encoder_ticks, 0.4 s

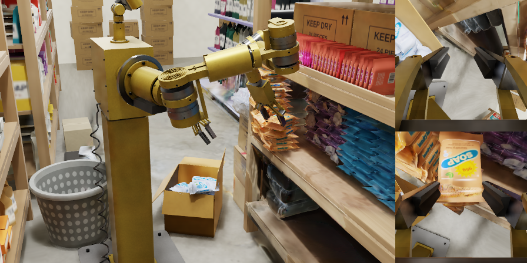R joints 16 60 -2 -98 73 80 64, 523 -194 133, 54 19 -82, 35 -94 1, 67. L joints 74 61 -52 -121 -29 67 -89, 404 187 -62, 38 -61 -69, 24 -65 72, 44. Camera -385 -1592 687, 35 87 -34, 93 -38 0
2232,2736,2026,938,2881,2959,2782,67,2895,2747,1455,676,1718,2807,1039,44

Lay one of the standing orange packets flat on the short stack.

2232,2736,2026,938,2881,2959,2782,84,2888,2751,1457,679,1711,2814,1033,45
